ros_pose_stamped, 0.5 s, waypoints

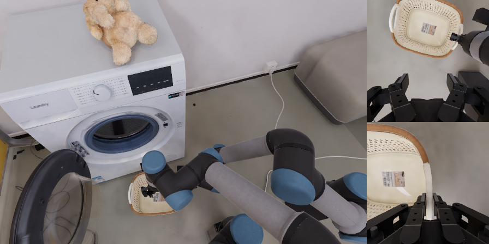R 293 391 168, 3 13 -99, -26 -96 -13, 10. L 247 508 438, -8 4 -100, 3 -100 -4, 63. Camera -1 486 1371, 50 -16 -85, -31 -95 0
right_pose: {position: {x: 0.2932, y: 0.3905, z: 0.1681}, orientation: {x: -0.989, y: 0.130, z: -0.006, w: 0.066}}
right_gripper: {position: 0.0104}
left_pose: {position: {x: 0.2467, y: 0.5081, z: 0.4384}, orientation: {x: -0.999, y: -0.016, z: 0.038, w: 0.021}}
left_gripper: {position: 0.0630}

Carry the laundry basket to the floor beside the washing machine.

right_pose: {position: {x: 0.2932, y: 0.3905, z: 0.1680}, orientation: {x: -0.989, y: 0.129, z: -0.006, w: 0.065}}
right_gripper: {position: 0.0000}
left_pose: {position: {x: 0.2167, y: 0.5007, z: 0.3994}, orientation: {x: -0.998, y: 0.003, z: 0.068, w: 0.000}}
left_gripper: {position: 0.0626}
